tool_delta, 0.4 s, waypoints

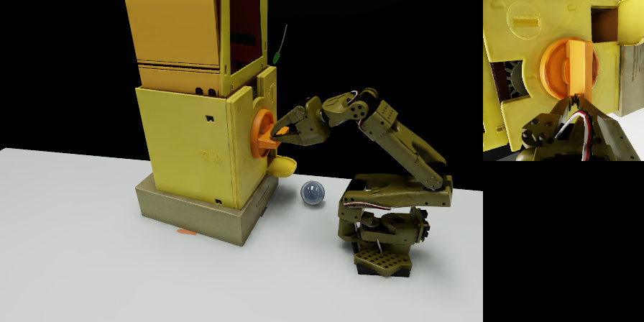R 40 241 523, -76 44 47, 36 90 -26, 0. Camera 446, -3 50 86, 100 5 0

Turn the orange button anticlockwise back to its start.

R498528512506496498500
